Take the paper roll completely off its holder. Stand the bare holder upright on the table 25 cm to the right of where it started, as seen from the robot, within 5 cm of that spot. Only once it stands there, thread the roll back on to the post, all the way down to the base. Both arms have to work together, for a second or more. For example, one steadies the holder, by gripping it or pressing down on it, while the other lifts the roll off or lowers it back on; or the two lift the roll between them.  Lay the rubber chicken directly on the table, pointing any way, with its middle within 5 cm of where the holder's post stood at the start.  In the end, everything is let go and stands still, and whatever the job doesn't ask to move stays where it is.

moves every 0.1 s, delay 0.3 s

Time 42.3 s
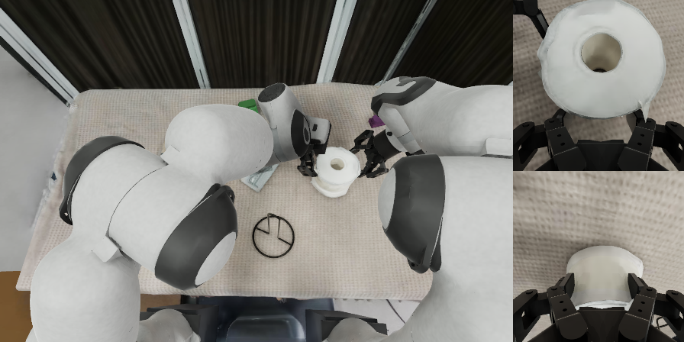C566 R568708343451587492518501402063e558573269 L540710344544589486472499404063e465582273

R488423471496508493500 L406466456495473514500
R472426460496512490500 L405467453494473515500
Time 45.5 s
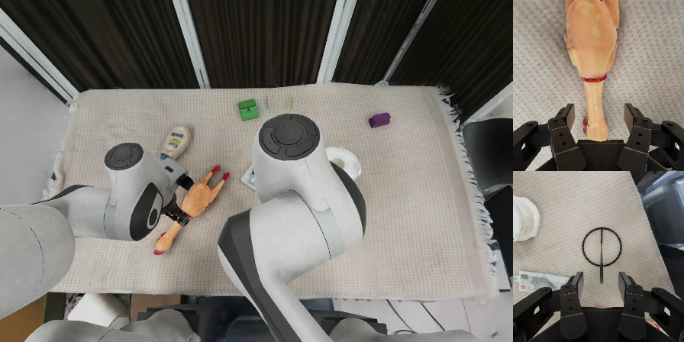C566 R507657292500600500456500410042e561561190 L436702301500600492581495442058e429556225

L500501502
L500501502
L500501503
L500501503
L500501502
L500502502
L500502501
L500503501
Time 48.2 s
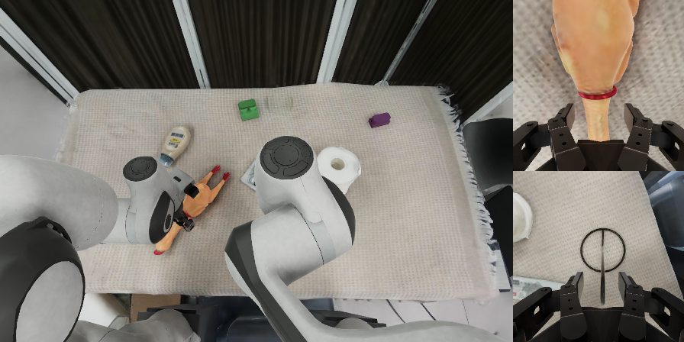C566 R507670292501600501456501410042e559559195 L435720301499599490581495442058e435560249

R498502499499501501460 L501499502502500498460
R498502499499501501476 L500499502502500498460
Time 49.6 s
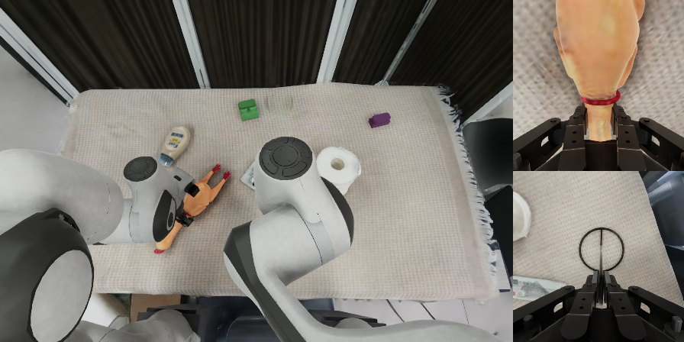C566 R507670292500600501456501410006e559559196 L435720303500600492581495442025e435561251

R500502500
R500502500
R500502500
R500502500
R501498500 L500494499
R503494500 L501489499
R511486500 L506477498
R519478501 L510466497
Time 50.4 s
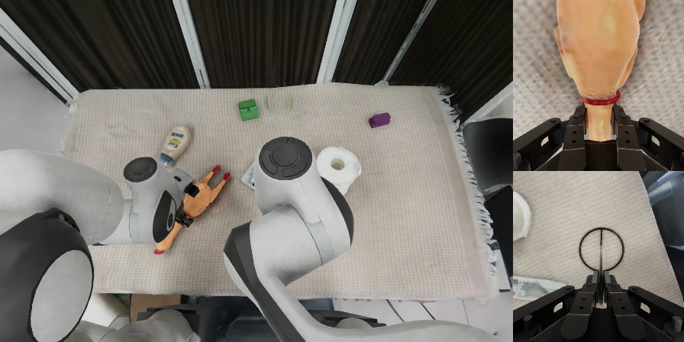C566 R507670292500600501456501410006e559559196 L435721302500600491581495442025e435561251

R539477501 L524461492500502500490
R558475503 L537459488
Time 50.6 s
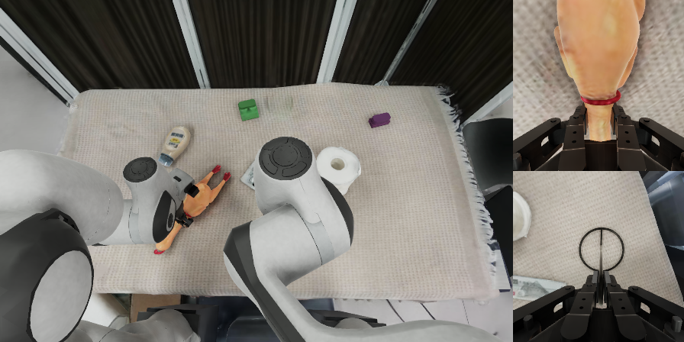C566 R507670292500600501456501410006e559559195 L435720302500600491581495442025e435560250

R576478503 L554466480501504500490
R588483502 L566473475501505501490
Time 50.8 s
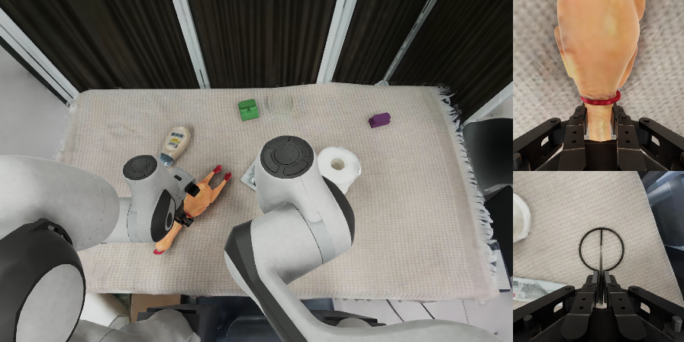C566 R508670292500600500455500410006e559559195 L436717302500600490581495442025e435559247

R594488499503498499494 L573482471501506501490
R594491496503498498494 L575488471500505501490
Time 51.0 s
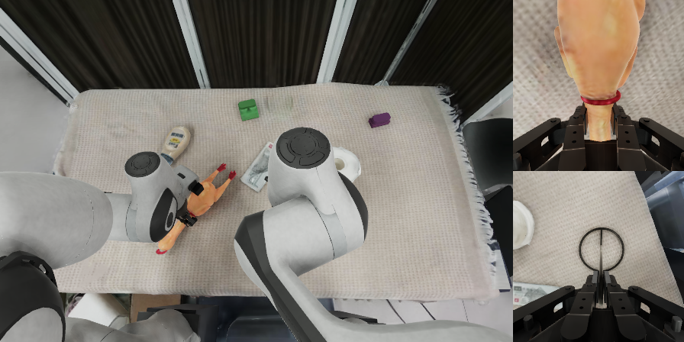C566 R514668293499600498455498411006e560560193 L441712301501600490580494441025e434557240

R591492495502498498494 L575496472500505501490
R589493495502497498494 L574503473500505501490
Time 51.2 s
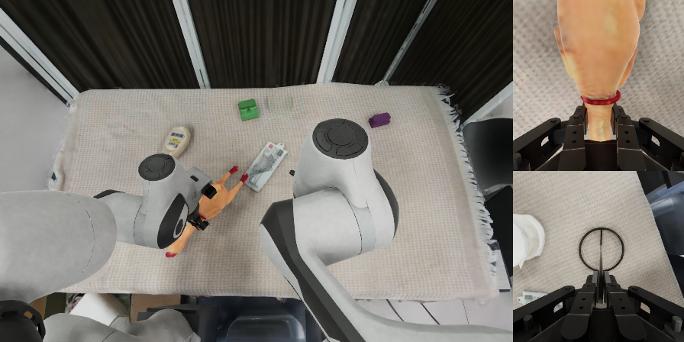C566 R526667295498600498454497411006e561561189 L451709297500600491578494438025e434556234

R580496495502497498494 L573509475500504501490
R572500495502497498494 L574515478500504501490
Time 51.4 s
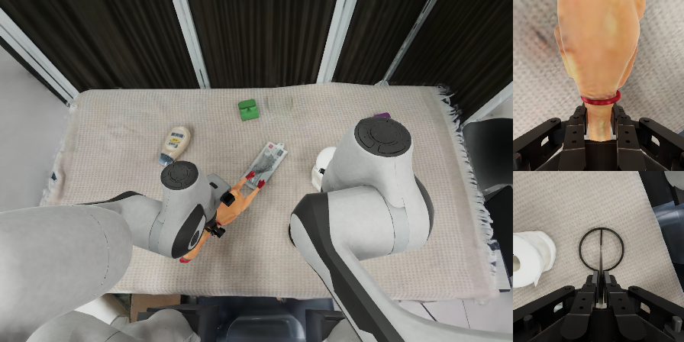C566 R539667295498600498454498411006e561562186 L463708293500600491576494435025e436556231

R554504494502497498494 L567521485499503501490
R540507495502497498494 L561527489499502500490
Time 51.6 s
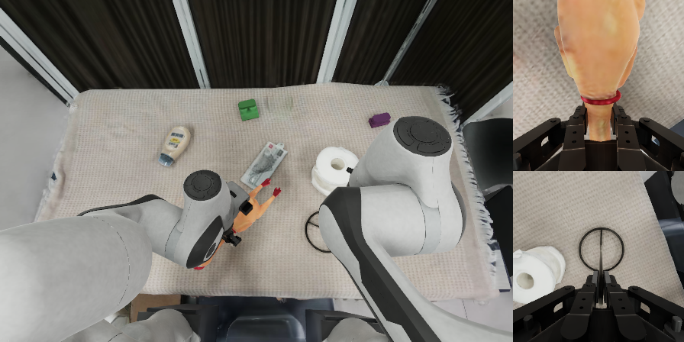C566 R551667296498600498454498411006e561563184 L473708287499600491573495432025e438556230

R525506496502497497494 L546532495
R517505497501496497494 L533535499
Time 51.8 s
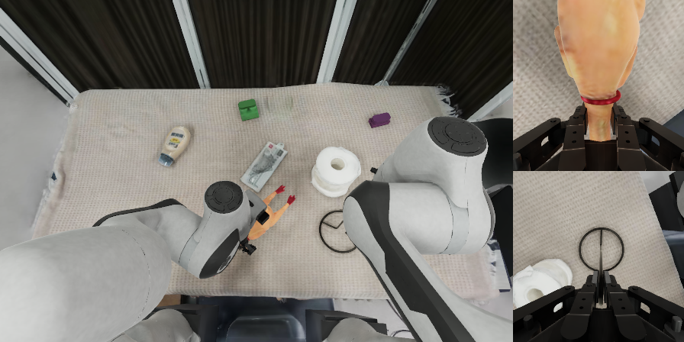C566 R561668295498600498453498412006e560563184 L482709283499600493571496430025e441556230

R513503498501496497494 L522532502
R512502499501496497494 L517528503
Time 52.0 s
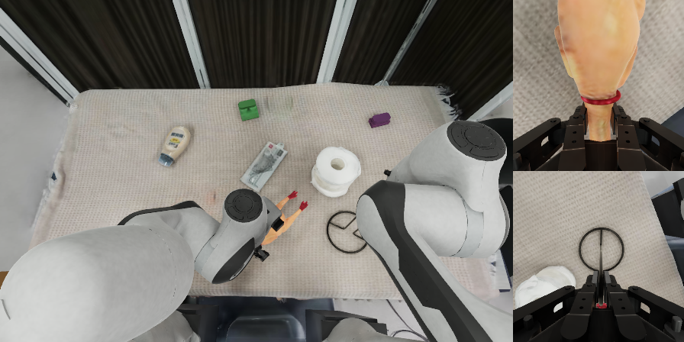C566 R565669295497600499453498412006e559563184 L490711281498600493569496428025e445557234

R512502500501497497494 L514519504
R512502499501497498494 L513512505
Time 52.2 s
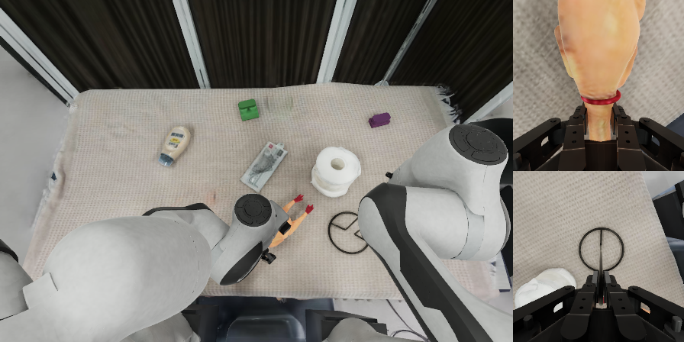C566 R566670295498600499453498412006e559563184 L493715280499600492569495428025e449559239

R512502499501497498494 L513507505
R512502499500497498494 L512505506
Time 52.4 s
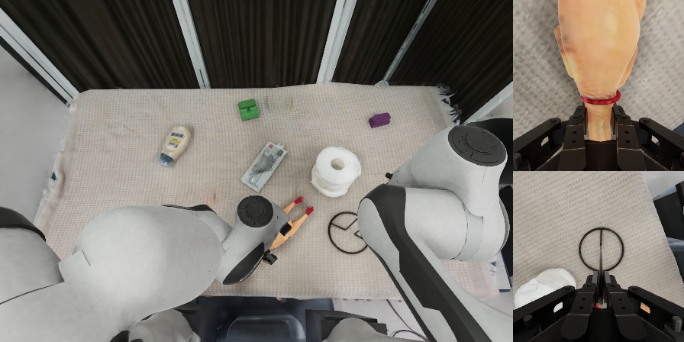C566 R566670295498600500453499411006e559563184 L494719279499600491570495428025e452560243

R511502498500497498494 L512504505
R511502498500497497494 L511505505
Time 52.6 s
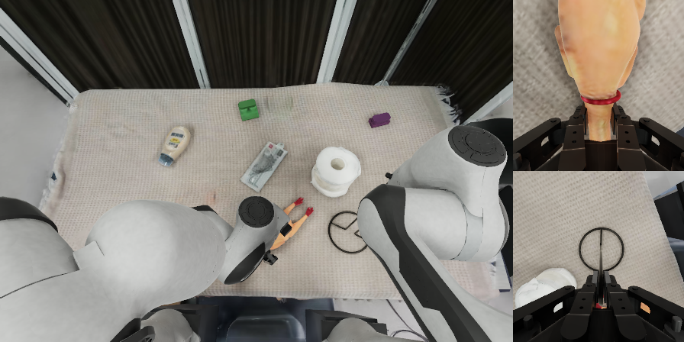C566 R566670295498600500453499411006e559563184 L494720279498600491570495429025e453561244

R510502498500497498494 L510505504
R507501498 L508505503
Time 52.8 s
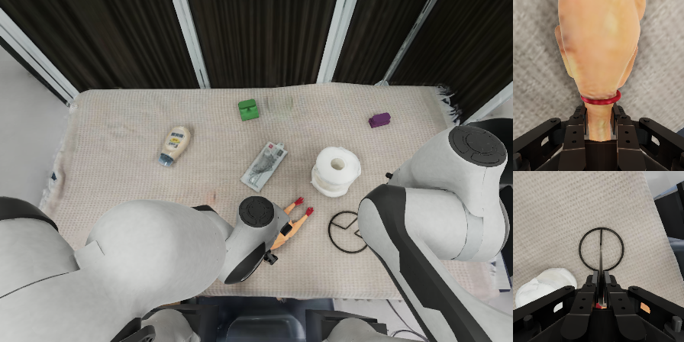C566 R566670295498600500454499411006e559563184 L495720279499600491570495429025e453561245

R504501498 L506504502
R502501498 L504503501
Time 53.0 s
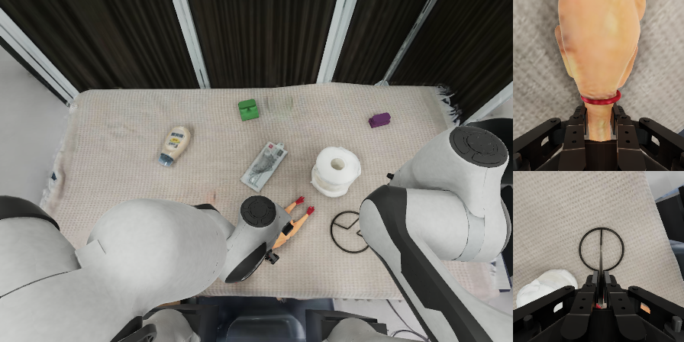C566 R568670295499600500455500411006e560563184 L496720280498600492570495429025e454561245

R501501498 L503502501
R500501498 L503501501
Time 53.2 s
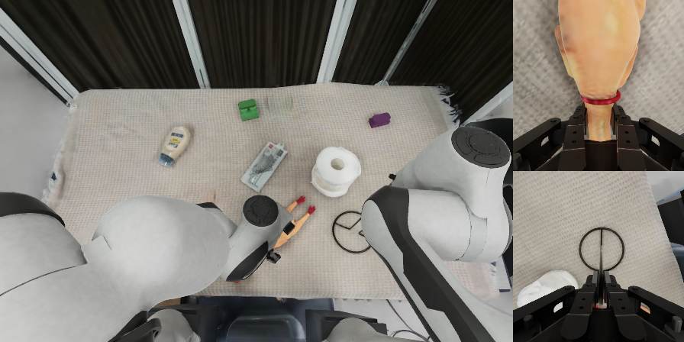C566 R569670295499600500456500410006e560563184 L496721280498600491570495429025e454562246

R500501498 L503501501
R500501498500501500540 L503501501500501500538
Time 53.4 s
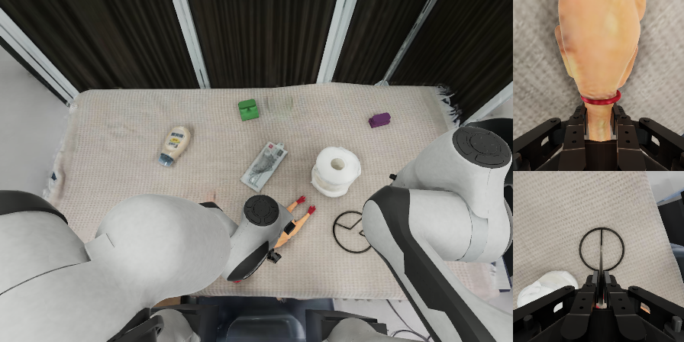C566 R569670295499600500456500410006e560563184 L496721280498600491571495429025e454562246

R500500498500501500540 L503501501500501500538
R500499498500501500540 L503500501500501500538
R500496500500500500540 L502499500500501500531
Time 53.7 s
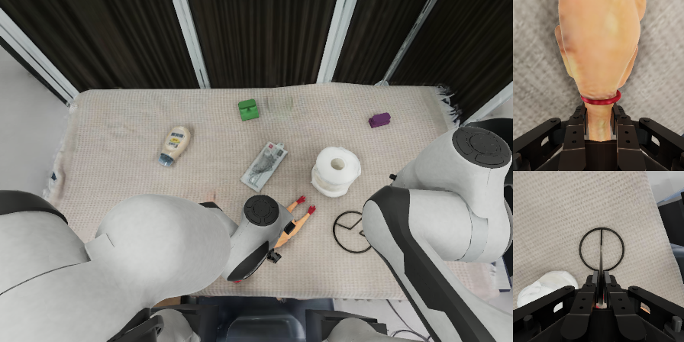C566 R569670295500600500456500410006e560563184 L496721280498600491571495429025e454562246

R499486502501500500532 L500489499499500500519
R499476503501500500519 L499479500500500500508
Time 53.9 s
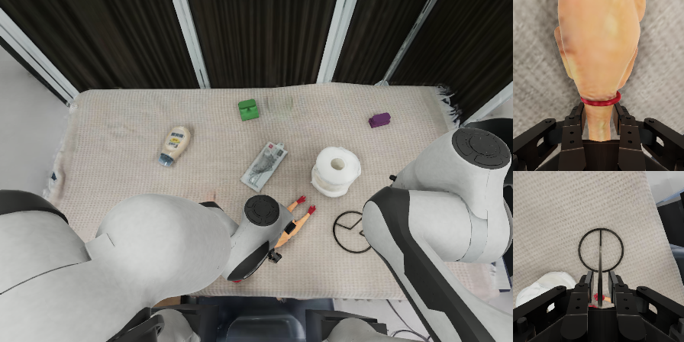C566 R569671294500600500456500410025e560563184 L497721281498600492570495429038e455562246

R501468513501498502507 L500463504500501500500
R502460523502495505500 L500448508
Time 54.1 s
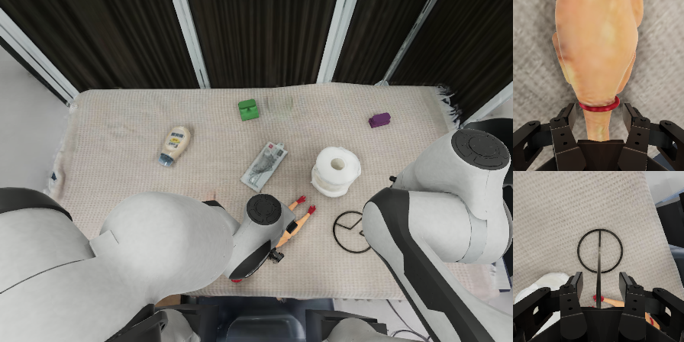C566 R569671294500600500456499410050e560563184 L498721281499600492570495429059e455563247

R505467544503490511500 L506441522501507498500
R506479562503486517500 L512441534503512495500
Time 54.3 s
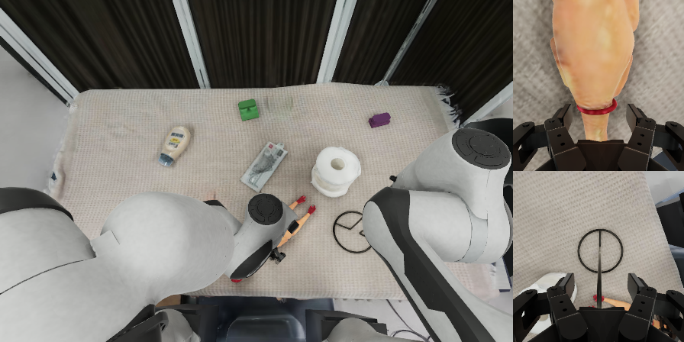C566 R569670294500600500456499410063e560563184 L499720282499600492570495428063e455562246

R504501574502483521500 L520451549504519492500
R503520583501482523500 L526462558504523490500
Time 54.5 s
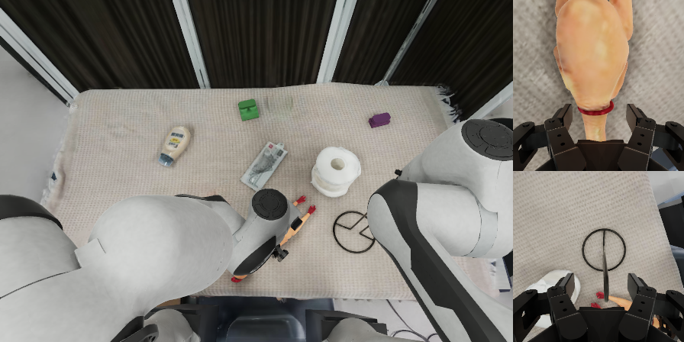C566 R571666297499600501459501409063e560563184 L501716284498600492569495428063e453561244

R503542582500481522500 L530472565504526490500
R503556579500481521500 L533478569504527490500
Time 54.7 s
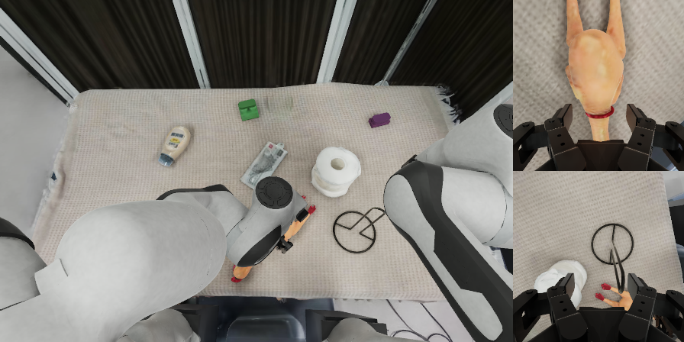C566 R573662304491599505466501406063e563562189 L505708290501600495564496423063e450559240

R502564573501481519500 L536484570503528490500
R502565570502481518500 L539487571503528490500
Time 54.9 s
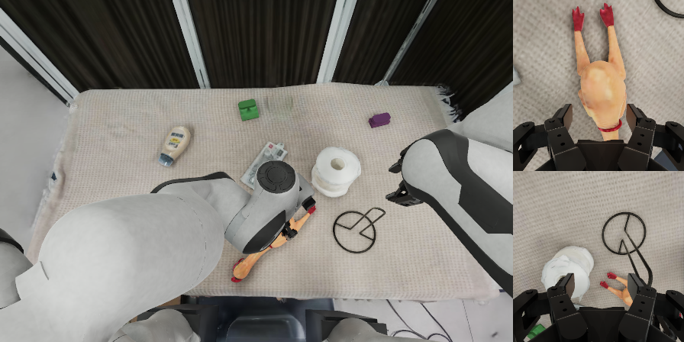C566 R574665313478597505476500403063e567558201 L510702299506600499554496416063e449559240

R499553561502484515500 L539487569503527491500
R495539553502486513500 L539486567503527491500
